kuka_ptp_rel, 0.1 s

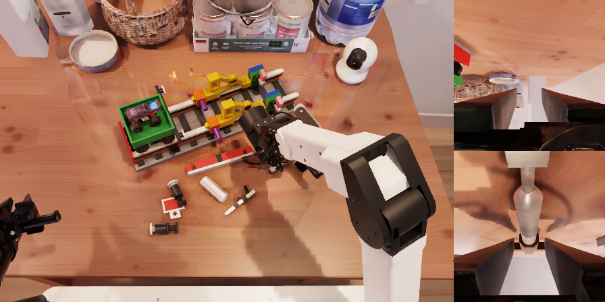R joints 28 124 78 -39 48 83, 404 -207 18, 43 -60 -68, 82 57 1, 33. L joints 13 23 26 -39 2 0, 205 349 150, 79 20 -59, -24 97 0, 28. Camera 3 -4 784, 45 -2 -90, 2 -100 3

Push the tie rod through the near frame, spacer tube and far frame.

R: PTP_REL {A1 0.03, A2 -0.04, A3 -0.07, A4 -0.02, A5 0.03, A6 0.03}
R: GRIP(6.5)
L: GRIP(27.5)
